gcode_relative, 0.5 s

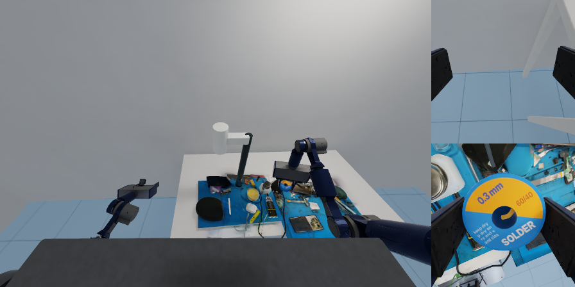R 512 -389 163, 0 -16 -99, -32 -94 15, 58. L 560 389 96, 72 1 -69, 0 -100 -2, 86. Base. Camera 114 -2 844, 73 -1 -68, 0 -100 0

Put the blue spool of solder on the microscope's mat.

T1 G91 G1 X-5.3 Y56.8 Z1.5 A-1.3 B0.9 C1.2 S46.6
M100 (base) 0.0 0.0 -0.1
